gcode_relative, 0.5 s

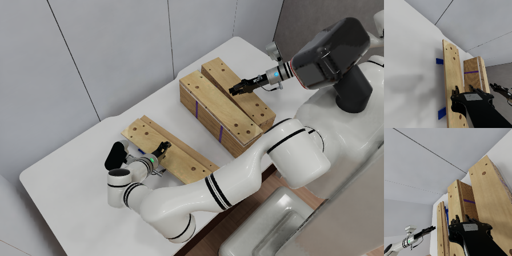R 371 -76 165, 55 68 -47, -4 -54 -84, 24. L 360 273 136, 34 -65 -68, 8 -70 71, 39. Camera -90 553 1032, 42 -38 -82, -67 -74 0

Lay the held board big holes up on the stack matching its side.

T1 G91 G1 X0.0 Y0.0 Z0.0 A0.0 B0.0 C0.0 S23.7
T2 G91 G1 X-10.2 Y15.6 Z-46.2 A-5.6 B-3.5 C3.2 S40.3
